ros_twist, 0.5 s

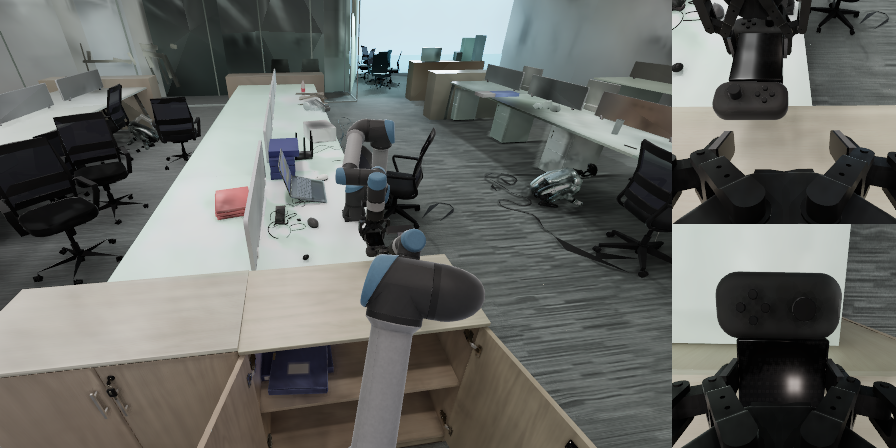R -27 -212 495, 0 0 -100, -100 -10 0, 70. L -75 -47 533, 6 -71 -70, -100 -9 0, 85. Camera 195 1022 1342, -4 -85 -53, -100 4 0

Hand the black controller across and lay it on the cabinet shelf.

right_twist: {linear: {x: -0.067, y: 0.121, z: -0.018}, angular: {x: 0.00, y: 0.00, z: 0.00}}
right_gripper: {position: 0.029}
left_twist: {linear: {x: 0.000, y: 0.000, z: 0.000}, angular: {x: 0.00, y: 0.00, z: 0.00}}
left_gripper: {position: 0.085}
